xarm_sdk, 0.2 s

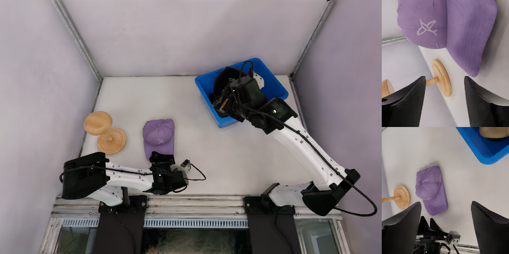R 285 -104 335, 75 24 -61, -16 -84 -52, 65. L 191 174 78, 88 10 -46, -45 -11 -88, 50. Camera -177 -7 965, 51 3 -86, 1 -100 -3
right.set_servo_cartesian([284.5, -104.5, 334.5, -139.7, -36.3, -37.7])
right.set_gripper_position(627)
left.set_servo_cartesian([190.7, 173.9, 78.0, -117.7, -3.2, -81.9])
left.set_gripper_position(481)

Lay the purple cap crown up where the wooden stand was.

right.set_servo_cartesian([284.4, -104.4, 334.5, -139.7, -36.3, -37.6])
right.set_gripper_position(626)
left.set_servo_cartesian([174.7, 182.0, 125.5, -124.7, -1.0, -83.0])
left.set_gripper_position(482)
